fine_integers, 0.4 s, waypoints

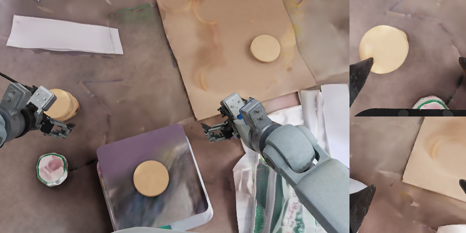R 453 -46 114, 46 45 -77, 70 -71 0, 101. L 405 347 121, 40 -23 -88, -49 -87 1, 101. Camera 99 24 1192, 29 3 -96, 10 -99 0
45341,-4648,11437,-25298,-10316,-9186,10104,40534,34698,12096,28365,-7378,6983,10118

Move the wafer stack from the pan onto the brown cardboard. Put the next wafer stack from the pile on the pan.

38557,-919,13295,-23761,-12563,-8622,10098,43432,39716,10899,28455,-7319,7081,10140
